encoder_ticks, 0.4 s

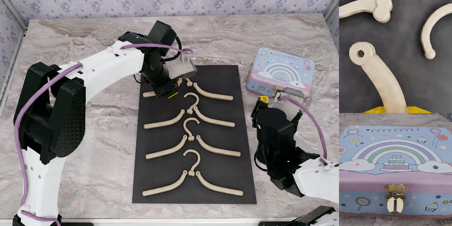R joints 27 78 15 35 46 20, 320 -276 105, 87 -37 -32, -38 -92 2, 53. L joints -31 129 103 -46 12 33, 411 11 42, 13 -33 -94, -92 -39 1, 11. Camera 1 -1 704, 44 2 -90, 0 -100 -2
2357,2933,2223,2447,2575,2271,53,1692,3520,3216,1529,2188,2427,11

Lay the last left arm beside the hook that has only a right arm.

2357,2933,2223,2447,2575,2271,53,1667,3506,3202,1585,2167,2362,0
